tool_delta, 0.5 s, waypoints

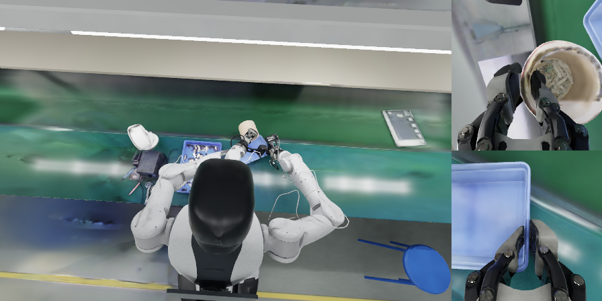R 282 1181 500, -34 67 66, 91 5 42, 6. L 172 1048 539, 54 28 79, -19 96 -21, 11. Camera 1234, 1 93 37, 100 -1 0

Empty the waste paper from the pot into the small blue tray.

R500500500500500500494 L537541480532486538489
